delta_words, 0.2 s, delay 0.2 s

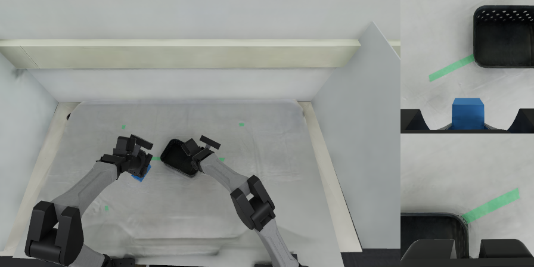R 7 940 344, 11 89 44, 89 11 -45, 3. L -248 863 296, 21 90 39, 89 -1 -45, 37. Camera 986, 1 87 49, 100 -1 0

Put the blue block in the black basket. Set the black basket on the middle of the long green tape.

R down 1 tipaway 0 open 40 L right 0 tipaway 0 close 37
